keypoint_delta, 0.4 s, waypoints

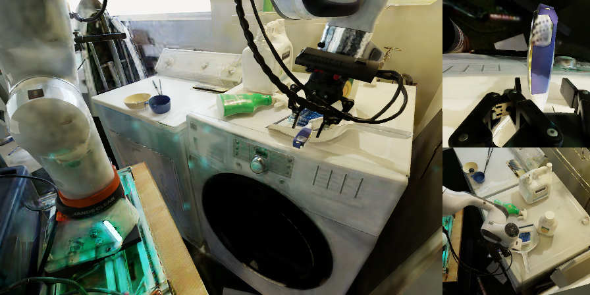R 194 277 462, -24 97 -8, -82 -16 54, 55. Camera 441, -4 57 82, 100 7 0

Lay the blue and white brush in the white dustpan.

R487431492505500497498499502
